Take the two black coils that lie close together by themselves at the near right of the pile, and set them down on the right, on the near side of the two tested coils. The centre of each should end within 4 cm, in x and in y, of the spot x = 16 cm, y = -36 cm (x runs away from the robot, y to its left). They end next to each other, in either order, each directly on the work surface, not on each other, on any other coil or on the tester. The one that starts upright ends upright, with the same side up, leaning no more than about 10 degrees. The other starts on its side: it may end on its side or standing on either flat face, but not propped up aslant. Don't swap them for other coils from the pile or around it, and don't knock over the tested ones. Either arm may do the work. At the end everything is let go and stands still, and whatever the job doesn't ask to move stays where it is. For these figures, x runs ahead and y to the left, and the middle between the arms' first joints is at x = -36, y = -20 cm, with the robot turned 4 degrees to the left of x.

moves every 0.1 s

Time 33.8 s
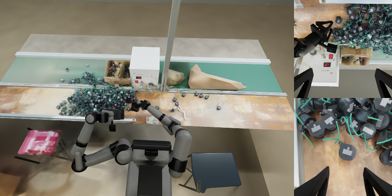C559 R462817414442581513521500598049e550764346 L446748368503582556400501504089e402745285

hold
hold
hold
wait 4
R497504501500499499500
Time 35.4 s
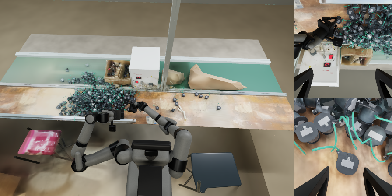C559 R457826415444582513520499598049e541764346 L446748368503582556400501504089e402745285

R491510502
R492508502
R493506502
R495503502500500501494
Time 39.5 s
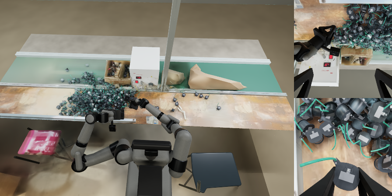C559 R460814416443581513520499598031e547761348 L446748368503582556400501504089e402745285

R516499503500499500500
R516499504
R511499504
R510498504
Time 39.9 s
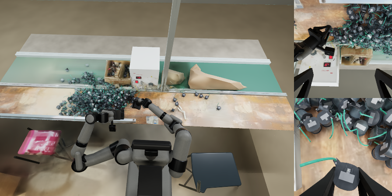C559 R466814416444582512519499598031e552761348 L446748368503582556400501504089e402745285

R511497503
R514497504501499501500
R516499504
R516499504
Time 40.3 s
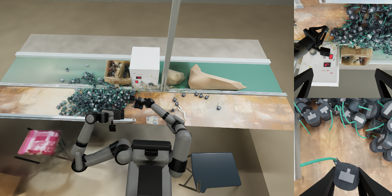C559 R471814417443581511518499598031e556761347 L446748368503582556400501504089e402745285

R515499505
R512498504500499501500
R512498503
R513498504
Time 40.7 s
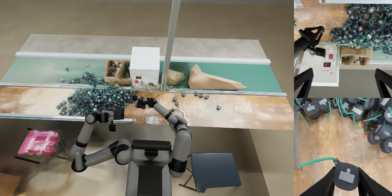C559 R476814417443581510517500598031e560761346 L446748368503582556400501504089e402745285

R515498504501499500500
R516499504
R515498504
R515498504501499501500
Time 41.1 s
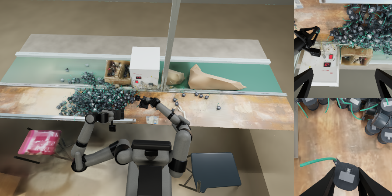C559 R482814418443581510516499599031e564760345 L446748368503582556400501504089e402745285

R512498503
R513499504
R513498504500499500500
R515498504
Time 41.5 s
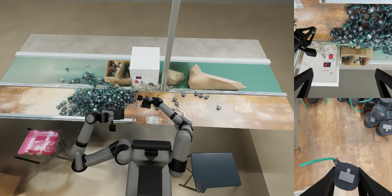C559 R488814418443582509515500599031e568759344 L446748368503582556400501504089e402745285

R515498505
R515499504501499501500
R515499503
R512499503
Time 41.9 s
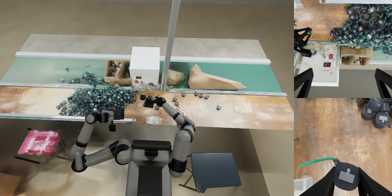C559 R494814419443581509514499599031e572758343 L446748368503582556400501504089e402745285

R512499503500499500500
R512499502
R516498504501499501500
R517498505
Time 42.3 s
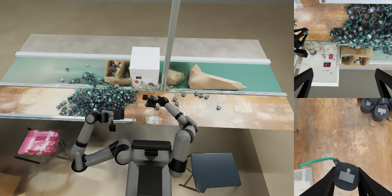C559 R499813420442581508512499599031e575757342 L446748368503582556400501504089e402745285

R516499503500499500500
R515500502
R511499503
R512499504501499501500
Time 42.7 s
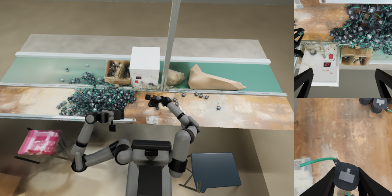C559 R504814420443582507512500599031e577756341 L446748368503582556400501504089e402745285

R513499503
R517500504
R518501503500499500500
R516501503
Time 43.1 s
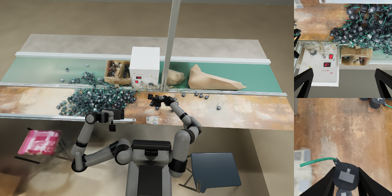C559 R509813420442581506509499600031e580755340 L446748368503582556400501504089e402745285

R516501503
R514501503
R514501502500499500500
R514501502
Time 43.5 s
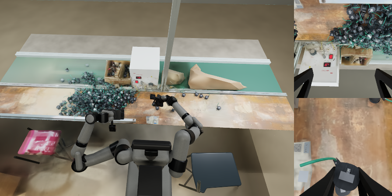C559 R514813421442581505507499600031e583754339 L446748368503582556400501504089e402745285

R518502504
R519502504
R518502503500499500500
R517501503
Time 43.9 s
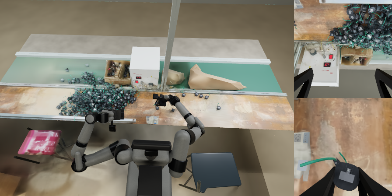C559 R520813422442581505506499600031e585753338 L446748368503582556400501504089e402745285

R514502503
R514501503
R514501502
R518501503500499500500
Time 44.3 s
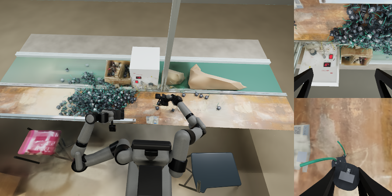C559 R525813422442581504505499600031e586752337 L446748368503582556400501504089e402745285

R518502503
R518502502
R517502503
R514502502
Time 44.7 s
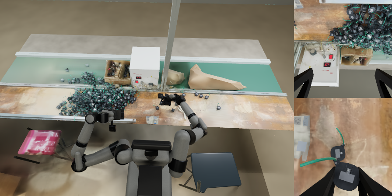C559 R531813423442581504505498600031e588751337 L446748368503582556400501504089e402745285

R514502502500499500500
R515501502
R518502503
R519503503
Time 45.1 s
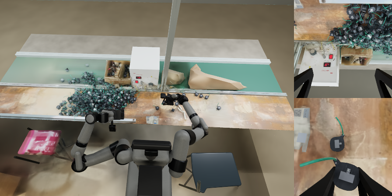C559 R537813423442581503503498600031e589751336 L446748368503582556400501504089e402745285

R517502502499500500500
R517503502
R514502502500499500500
R514503502
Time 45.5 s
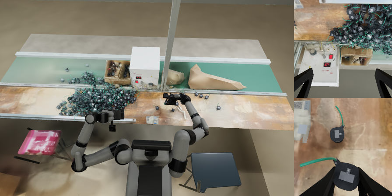C559 R542813424441581502502499600031e589750336 L446748368503582556400501504089e402745285

R515504502
R518505503
R518505503
R517505502
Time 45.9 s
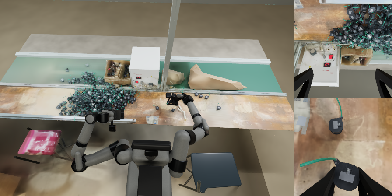C559 R547814425441581502502499600031e590750336 L446748368503582556400501504089e402745285

R517505502500499500500
R513504501
R510509501
R505511501
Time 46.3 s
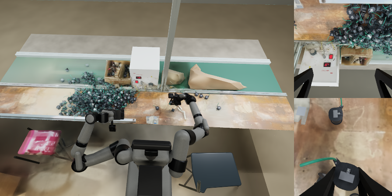C559 R553815425442581502501499600031e589750336 L446748368503582556400501504089e402745285

R507514501
R506514500
R504511500
R501510500
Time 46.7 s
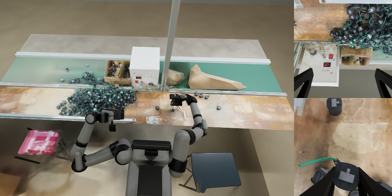C559 R556820425442581502502499600031e588752337 L446748368503582556400501504089e402745285

R499511500
R498511499
R498511499
R499510500
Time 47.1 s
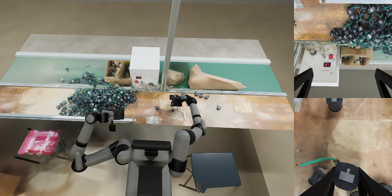C559 R556822425442581501501499600031e586753338 L446748368503582556400501504089e402745285

R499509500
R498508500
R498508500
R499508500
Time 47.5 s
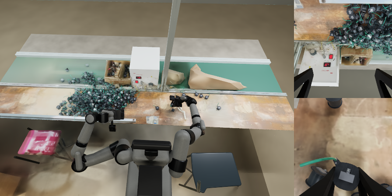C559 R557825425442581501501499600031e585754339 L446748368503582556400501504089e402745285

R498507500
R498507500
R498507500
R498507500
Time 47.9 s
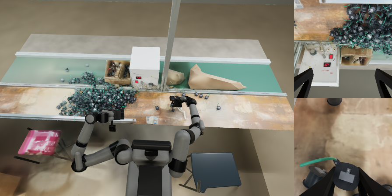C559 R557827425442581501501499600031e584754340 L446748368503582556400501504089e402745285

R498507500
R498507499
R498507499
R498508499
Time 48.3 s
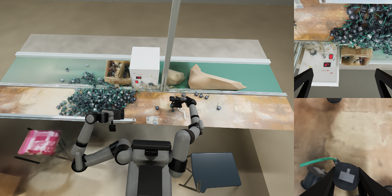C559 R557829425442581501501500600031e582755340 L446748368503582556400501504089e402745285

R498507500
R497505500500500501514
R497502500500500500514
R498502500501500500511
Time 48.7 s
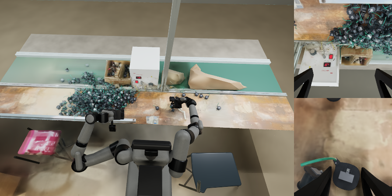C559 R557830425441581501501500600043e581755341 L446748368503582556400501504089e402745285

R498502499
R499502500
R500502499e499497502
hold
